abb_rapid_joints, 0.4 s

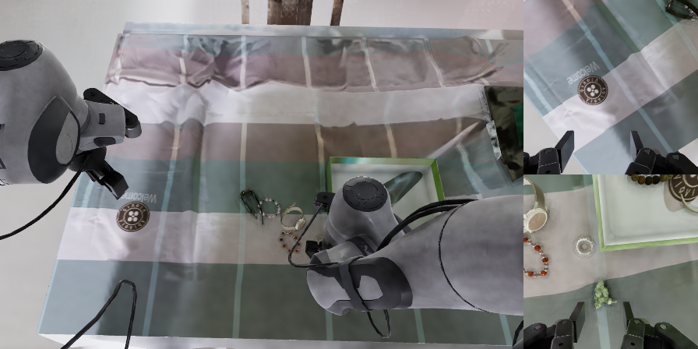R joints 0 2 22 -160 -4 161 29, 343 -163 52, -2 -2 -100, -8 -100 2, 45. L joints 6 -19 -6 -144 -2 125 36, 426 308 256, 0 0 -100, -58 -82 0, 63. Camera 69 -7 964, 48 1 -88, 3 -100 0
T_ROB_R: MoveAbsJ [-0.1,2.4,21.5,-160.4,-3.8,161.2,29.4], vmax, fine, tool0;
T_ROB_R: g_MoveTo 44.8;
T_ROB_L: MoveAbsJ [5.9,-19.1,-5.7,-143.8,-2.0,124.7,36.5], vmax, fine, tool0;
T_ROB_L: g_MoveTo 62.8;

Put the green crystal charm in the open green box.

T_ROB_R: MoveAbsJ [0.4,7.2,19.8,-159.4,-9.2,165.6,34.2], vmax, fine, tool0;
T_ROB_R: g_MoveTo 44.5;
T_ROB_L: g_MoveTo 62.1;
